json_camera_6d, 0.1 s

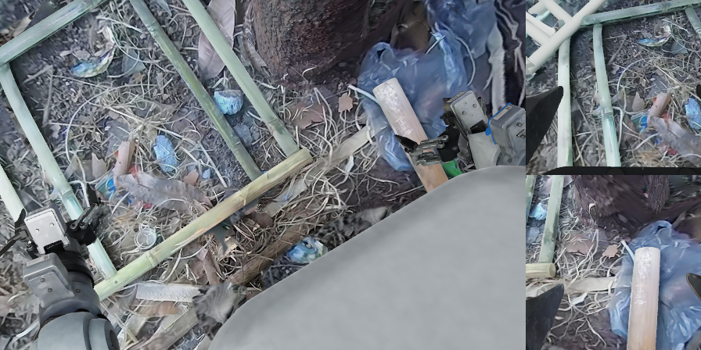R 255 -93 1065, -43 -36 83, 79 -59 16, 101. L -313 33 991, -31 -61 73, 92 -37 8, 101. Camera 1212, 0 -21 -98
{"right": {"position": [0.255, -0.093, 1.065], "rotation": [-0.432, -0.725, -0.537, 0.792, -0.590, 0.158], "gripper": 0.101}, "left": {"position": [-0.313, 0.033, 0.991], "rotation": [-0.224, -0.701, -0.677, 0.924, -0.373, 0.081], "gripper": 0.101}}

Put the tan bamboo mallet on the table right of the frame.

{"right": {"position": [0.270, -0.073, 1.084], "rotation": [-0.429, -0.774, -0.465, 0.824, -0.547, 0.150], "gripper": 0.101}, "left": {"position": [-0.313, 0.033, 0.991], "rotation": [-0.224, -0.701, -0.677, 0.924, -0.373, 0.081], "gripper": 0.101}}
